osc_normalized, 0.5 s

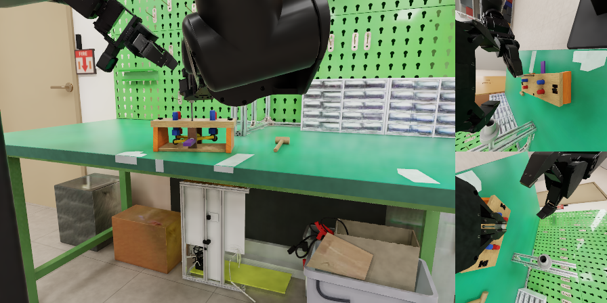R 465 14 161, 74 62 -26, 64 -77 1, 13. L 458 69 235, 25 -72 -64, 95 32 0, 108. Camera -280 -426 172, 90 40 -19, 41 -91 0

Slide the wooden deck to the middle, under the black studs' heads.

[-0.003, -0.003, -0.064, -0.001, 0.000, -0.001, 1.00, 0.000, 0.000, 0.000, 0.000, 0.000, 0.000, -1.00]
